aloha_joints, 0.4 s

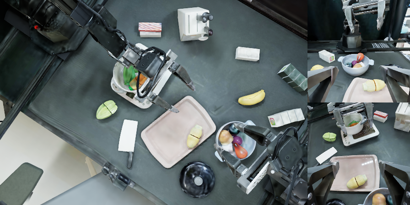R joints 24 -37 56 -59 32 88, -40 -153 204, 13 83 -54, 95 -26 -19, 65. L joints 1 8 47 6 -47 -4, -12 -17 166, -8 -99 -13, -100 8 1, 65. Camera -108 8 731, 8 6 -99, 54 -84 -1
[0.021, 0.142, 0.817, 0.105, -0.826, -0.071, 1.00, 0.418, -0.649, 0.981, -1.037, 0.563, 1.536, 1.00]

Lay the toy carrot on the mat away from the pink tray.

[0.010, 0.139, 0.725, 0.107, -0.575, -0.236, 1.00, 0.418, -0.649, 0.981, -1.037, 0.563, 1.536, 1.00]
